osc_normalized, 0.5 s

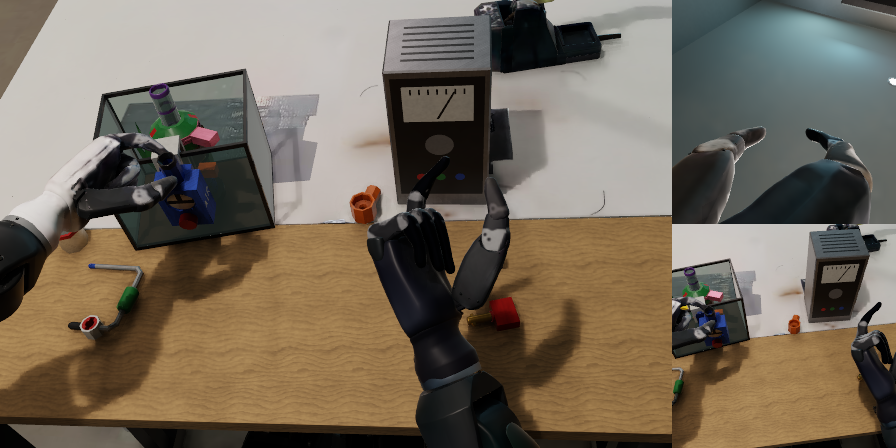R 430 -155 261, 77 -38 52, 45 89 -1, 37, tips -19 73 181, -21 133 190, -26 87 129, -44 91 126, -64 96 121. L 477 161 200, 34 -91 -24, 94 32 13, 19, tips 10 99 157, 9 150 162, 19 114 109, 37 109 105, 54 114 103. Camera 12 -189 710, 60 23 -76, 19 -97 -14

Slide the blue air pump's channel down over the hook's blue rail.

[0.000, 0.000, 0.000, 0.000, 0.000, 0.000, 0.04, 0.000, 0.000, 0.000, 0.000, 0.000, 0.000, 0.000, 0.000, 0.000, 0.000, 0.000, 0.000, 0.000, 0.000, 0.000, 0.084, 0.118, 0.053, -0.073, 0.138, 0.130, 1.00, 0.000, 0.000, 0.000, 0.000, 0.000, 0.000, 0.000, 0.000, 0.000, 0.000, 0.000, 0.000, 0.000, 0.000, 0.000]
